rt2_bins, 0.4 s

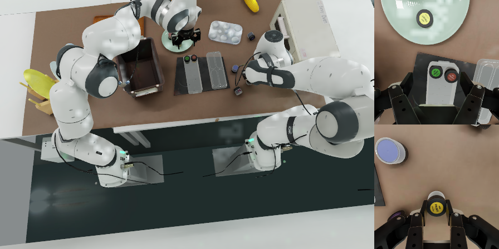R 311 -374 40, 0 0 -100, 2 -100 0, 34. L 502 -49 112, 1 0 -100, 11 -99 0, 78. Camera -209 7 1086, 28 -2 -96, -10 -99 -1

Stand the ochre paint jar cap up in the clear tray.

0 132 139 148 128 128 128 255 144 157 144 128 129 138 32
